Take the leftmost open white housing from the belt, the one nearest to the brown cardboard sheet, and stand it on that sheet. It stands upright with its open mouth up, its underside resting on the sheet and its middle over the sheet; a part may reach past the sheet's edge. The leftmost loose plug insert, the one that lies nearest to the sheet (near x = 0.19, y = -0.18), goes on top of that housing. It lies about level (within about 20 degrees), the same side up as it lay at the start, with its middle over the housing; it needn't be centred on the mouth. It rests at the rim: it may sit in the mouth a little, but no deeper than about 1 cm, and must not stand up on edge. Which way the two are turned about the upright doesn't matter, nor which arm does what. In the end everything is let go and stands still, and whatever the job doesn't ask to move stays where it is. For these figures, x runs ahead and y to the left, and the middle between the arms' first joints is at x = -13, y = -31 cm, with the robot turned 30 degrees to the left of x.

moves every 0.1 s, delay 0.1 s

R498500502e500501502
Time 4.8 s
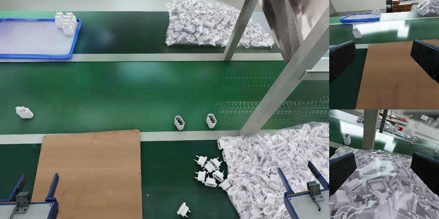C558 R605677305495535594596474515086e626662164 L406678298495536593600504504087e412664155

R491502506499499503500e501504508 L499502500
R482502513499497507500e502508517 L499502500
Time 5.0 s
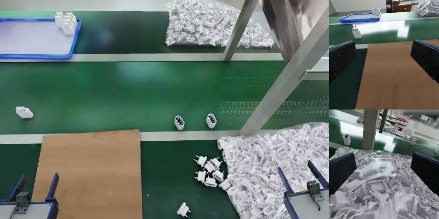C558 R604676306495535594596475515086e626663165 L406678298495536593600504504087e412664155

R473502519499495509500e503512525
R465500524499494511500e504513534
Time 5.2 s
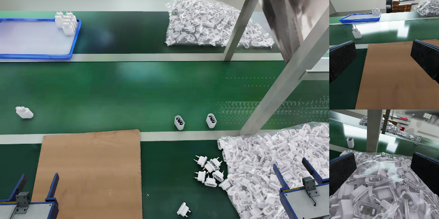C558 R600677309491535593597481517086e627665169 L406678298495536593600504504087e412664155

R458498527498492512500e505514541
R450497528497490511500e506512548
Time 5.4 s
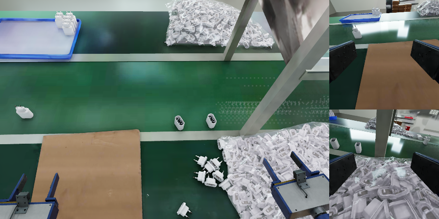C558 R592677315483535592597490522086e627668177 L406678298495536593600504504087e412664155

R444495528497489511500e507510554
R441492526496487509500e508506558
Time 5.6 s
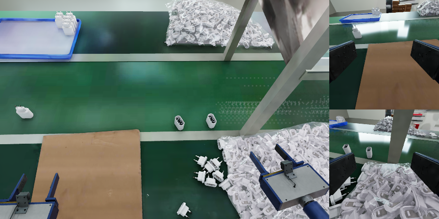C558 R580676320473536589596499530086e628670188 L406678298495536593600504504087e412664155

R440492522495486506500e509501561
R444493517494486503500e509495560
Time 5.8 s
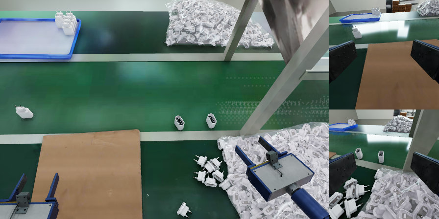C558 R568674325462537585592506539086e630671201 L406678298495537593600504504087e412664155

R447494513494486500500e509490561
R455496509494488498500e509485556
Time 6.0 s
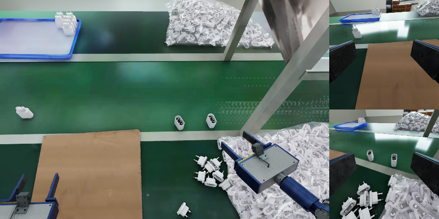C558 R556673328453540578587509548086e631670214 L406678298495537593600504504087e412664155

R464498506495489495500e509480552
R473501505495490493500e510477548
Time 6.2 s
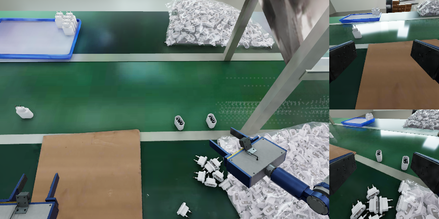C558 R546672330447545572583510555086e633666226 L406678298495537593600504504087e412664155

R482504504495492492500e509475544
R489504504496494491500e508475537
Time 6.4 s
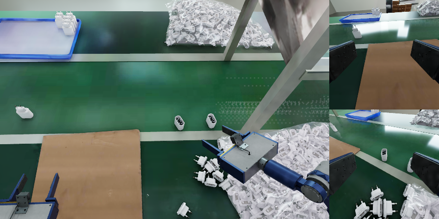C558 R541673331445550567580507560086e634661236 L406678298495537593600504504087e412664155

R496505504496496492500e506477530
R500504503497497493500e505481523
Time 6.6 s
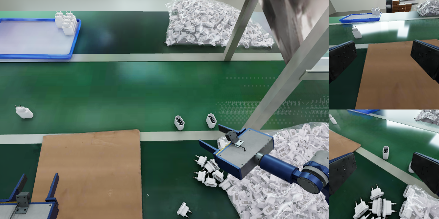C558 R539674332446556563578504563086e636656244 L406678298495537593600504504087e412664155

R502504502498498494500e504485516
R501503501499499497500e502491509
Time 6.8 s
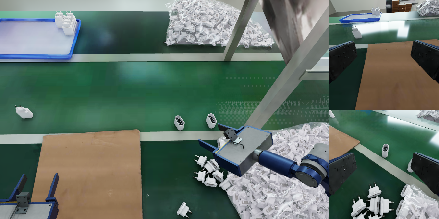C558 R539674333448559561577501564086e637652248 L406678298495537593600504504087e412664155

R500502499e501497503
R500502498
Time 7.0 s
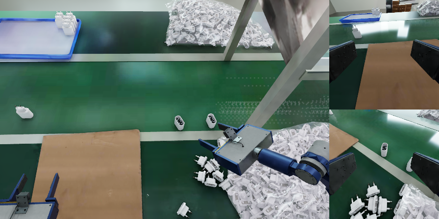C558 R540675333448561561576500565086e637651250 L406678298495537593600504504087e412664155

R499502498
R499502499
R499502498
R500502499
R500501500
hold
R499502503500501500500e497501502
R497506511499503500500e490501506
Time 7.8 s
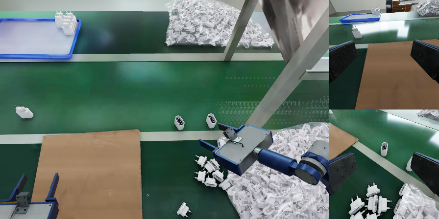C558 R540675333449561560576500564086e637651250 L406678298495537593600504504087e412664155

R493511520497504500500e482501512
R489515528496506500500e475499517
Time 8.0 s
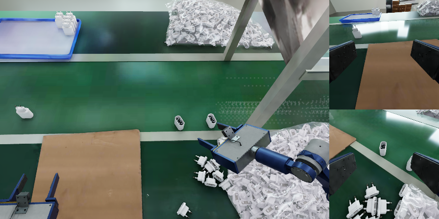C558 R539678336450562561578501562086e635651251 L406678298495537593600504504087e412664155

R486519531495507499500e468498520
R481521531494506499500e463496522
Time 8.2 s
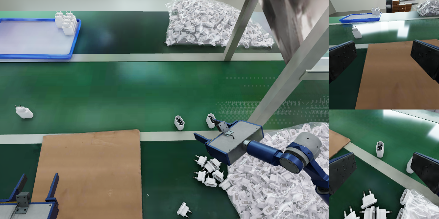C558 R537681342454565561581503558086e629651255 L406678298495537593600504504087e412664155

R477523528494506498500e461493522
R477524524494505496500e461490521
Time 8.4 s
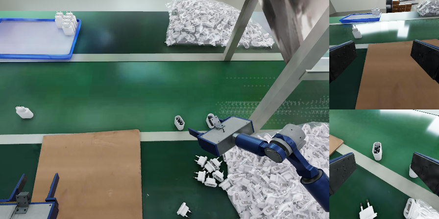C558 R533687349458568560584505554086e621650259 L406678298495537593600504504087e412664155

R476520519495503496500e462488519
R477518514496503495500e465487516
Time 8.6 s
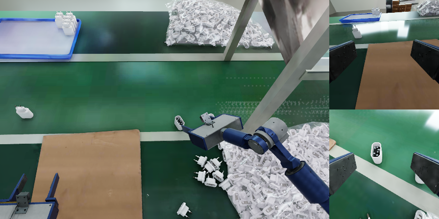C558 R528692353462572558586504551086e612647263 L406678298495537593600504504087e412664155

R482514509497502495500e470488512
R487510506498501496500e478491508
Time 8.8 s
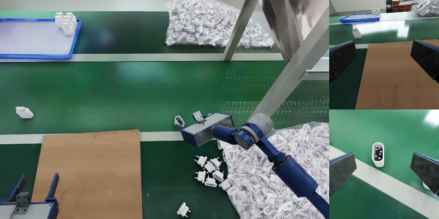C558 R523696356466575557587502549086e605645266 L406678298495537593600504504087e412664155

R492506503e487494504
R496502501e495498502
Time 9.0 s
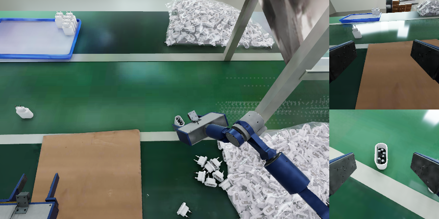C558 R521697357468576556587501549086e601643268 L406678298495537593600504504087e412664155

hold
hold
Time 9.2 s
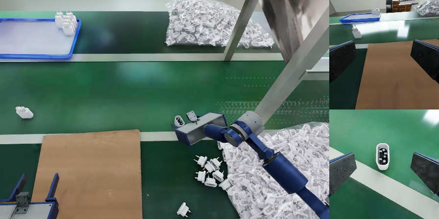C558 R520698357468576556587501549086e600643268 L406678298495537593600504504087e412664155

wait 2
R498503503500500500495
R496506506500500500495
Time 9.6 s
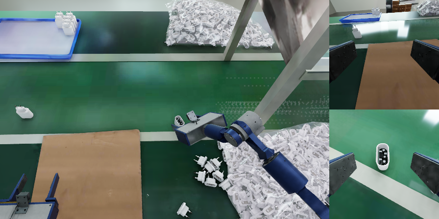C558 R520698357468577556587501548085e600643268 L406678298495537593600504504087e412664155

R495507506500500500492
R496508506500500500492
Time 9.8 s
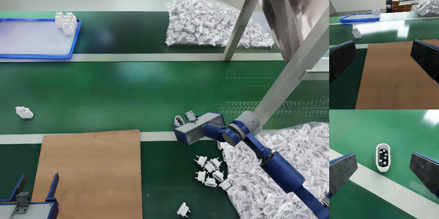C558 R519700358468577556587501548081e598642268 L406678298495537593600504504087e412664155

R496509505500500499492
R497509504500500499492
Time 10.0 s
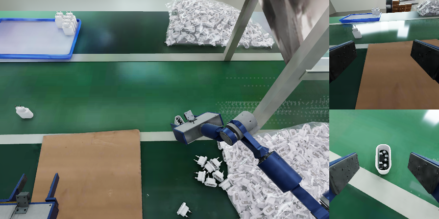C558 R518702359469577556588500548076e596642268 L406678298495537593600504504087e412664155

R496508504500500500492
R497509504500500500492
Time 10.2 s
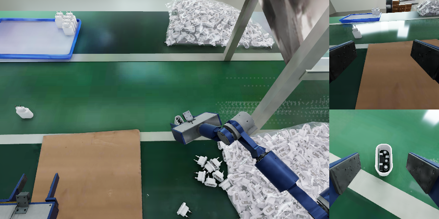C558 R518704360469577556588500548070e595642268 L406678298495537593600504504087e412664155

R498508504500500500492
R499507503500500500492
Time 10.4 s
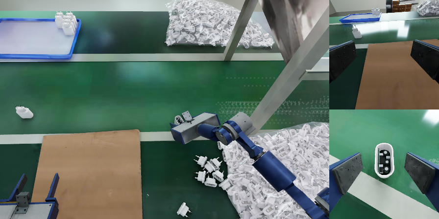C558 R517705361469577556588500548065e593641268 L406678298495537593600504504087e412664155

R499503501500500500492
R500501500500500500492
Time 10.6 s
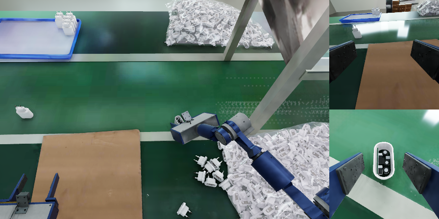C558 R517707362469577556588500548059e592641268 L406678298495537593600504504087e412664155

R500500500500500500492
R500500500500500500492
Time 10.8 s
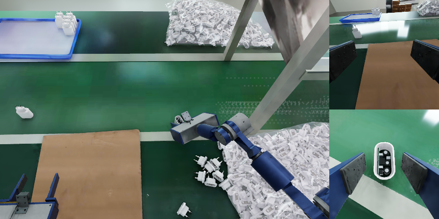C558 R517707362469577556588500548054e592641268 L406678298495537593600504504087e412664155

R500500500500500500492
R500500500500500500492
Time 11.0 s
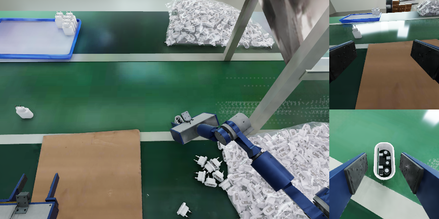C558 R517707362469577556588500548048e592641268 L406678298495537593600504504087e412664155

R500500500500500500492
R500500500500500500492
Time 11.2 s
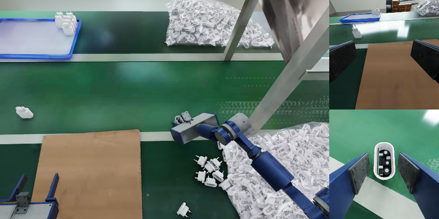C558 R517707362469577556588500548043e592641268 L406678298495537593600504504087e412664155

R500500500500500500492
R500500500500500500492
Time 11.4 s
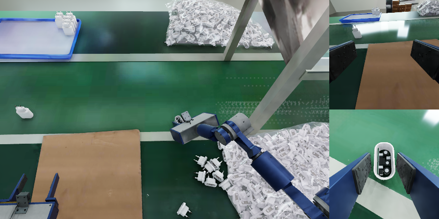C558 R517707362469577556588500548037e592641268 L406678298495537593600504504087e412664155

R500500500500500500492
R500500500500500500492
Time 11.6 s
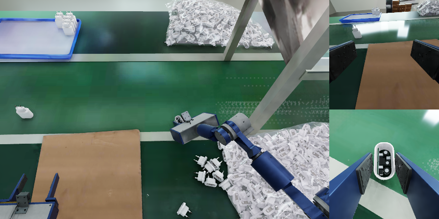C558 R517707362469577556588500548032e592641268 L406678298495537593600504504087e412664155

R500500500500500500492
R500500500500500500492
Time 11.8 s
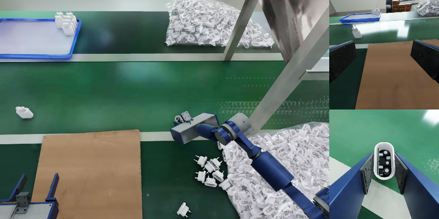C558 R517707362469577556588500548027e592641268 L406678298495537593600504504087e412664155

R500500500500500500492
R500500500500500500495
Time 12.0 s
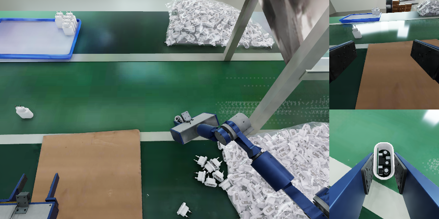C558 R517707362469577556588500548026e592641268 L406678298495537593600504504087e412664155

R500501500500500500495
R500494500500500500506
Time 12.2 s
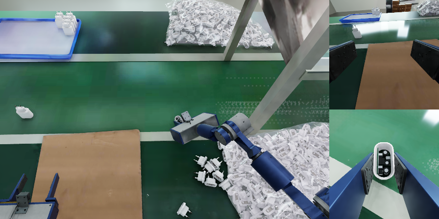C558 R517707362469577556588500548026e592641268 L406678298495537593600504504087e412664155

R500488499
R499487499
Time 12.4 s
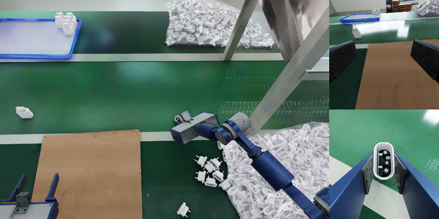C558 R516705362469577556587500549026e592641268 L406678298495537593600504504087e412664155

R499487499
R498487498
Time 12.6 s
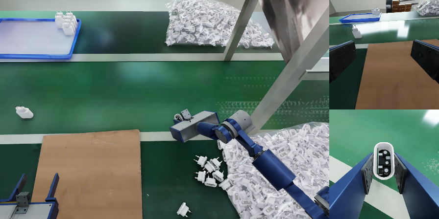C558 R516702362469577556587500549026e593640269 L406678298495537593600504504087e412664155

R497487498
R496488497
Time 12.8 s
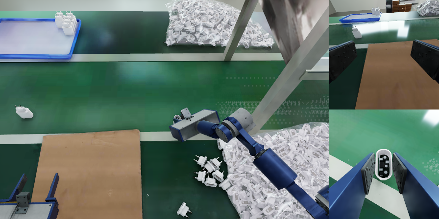C558 R515699361469576556587500549025e593640269 L406678298495537593600504504087e412664155

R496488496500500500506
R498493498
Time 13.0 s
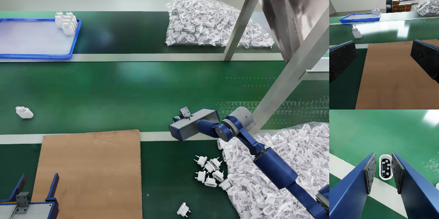C558 R514696360469576556587500549022e593639269 L406678298495537593600504504087e412664155

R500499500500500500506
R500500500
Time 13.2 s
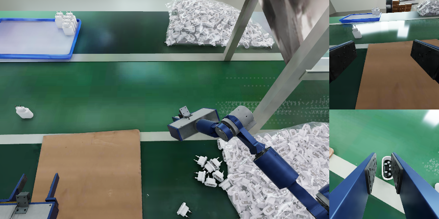C558 R514695360468576556587500549020e593639270 L406678298495537593600504504087e412664155

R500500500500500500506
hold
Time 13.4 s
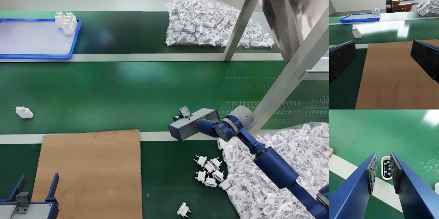C558 R514695360468576556587500549018e593639270 L406678298495537593600504504087e412664155

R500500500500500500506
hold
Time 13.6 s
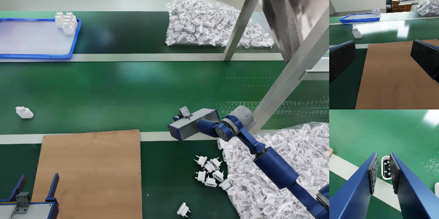C558 R514695360468576556587500549016e593639270 L406678298495537593600504504087e412664155

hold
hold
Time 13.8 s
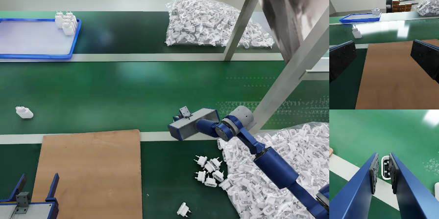C558 R514695360468576556587500549015e593639270 L406678298495537593600504504087e412664155

R500500500500500500540
R500500500500500500540
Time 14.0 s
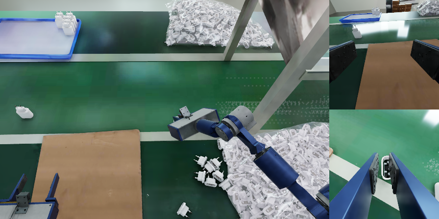C558 R514695360468576556587500549026e593639270 L406678298495537593600504504087e412664155

R500500500500500500529
R500500500500500500512
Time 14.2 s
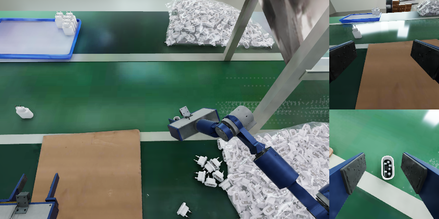C558 R514695360468576556587500549059e593639270 L406678298495537593600504504087e412664155

hold
hold
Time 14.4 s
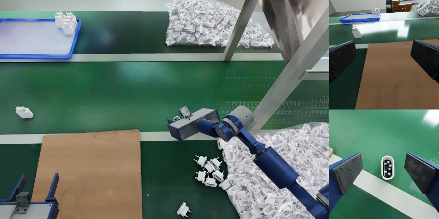C558 R514695360468576556587500549066e593639270 L406678298495537593600504504087e412664155

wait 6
R502505500500500500495
R504510500500500500495
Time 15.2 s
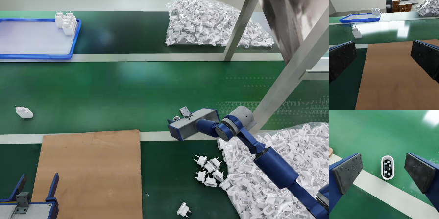C558 R514695360468576556587500549065e593639270 L406678298495537593600504504087e412664155

R504512500500500500492
R503512500500500500492
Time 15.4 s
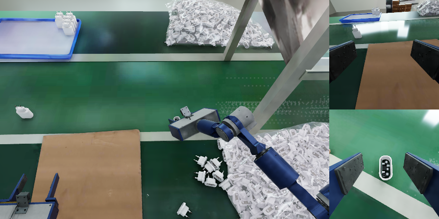C558 R515697360469576557587500548061e594640269 L406678298495537593600504504087e412664155

R502512500500500501492
R502513501500499501492
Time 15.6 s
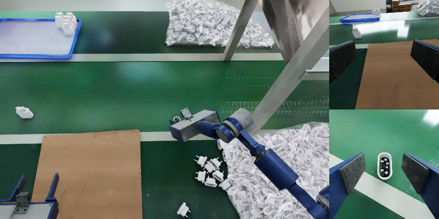C558 R515699361468576557587500549055e594641269 L406678298495537593600504504087e412664155

R501512502500500500492
R500511502500500500493
